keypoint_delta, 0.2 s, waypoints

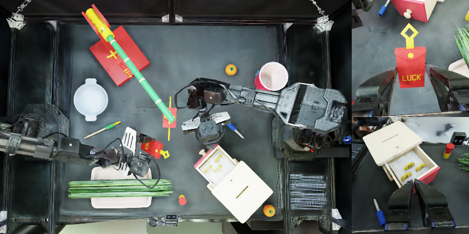R 135 874 -42, 26 48 -84, -96 10 -25, 0. L -64 885 -44, 69 72 5, -24 29 -93, 49. Camera 1005, 2 100 6, 100 -2 0

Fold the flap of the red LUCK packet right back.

R509468472469524505468525512 L501510471529470558502494478
